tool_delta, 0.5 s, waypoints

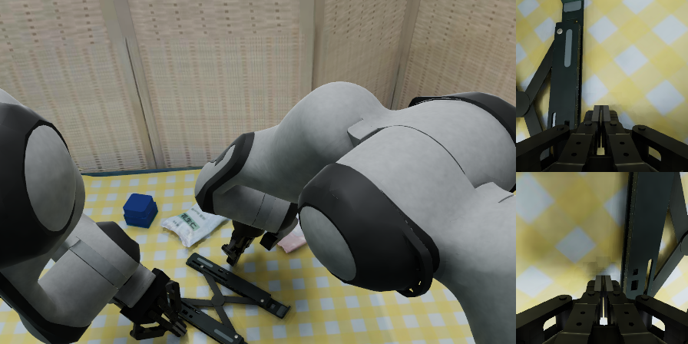R -85 762 590, -36 93 -6, -54 -26 -80, 1. L -189 761 420, 49 87 -9, -54 22 -81, 1. Camera 798, -3 65 76, 100 4 0

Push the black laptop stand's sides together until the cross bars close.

R500528511500500500499 L494471508501500500499
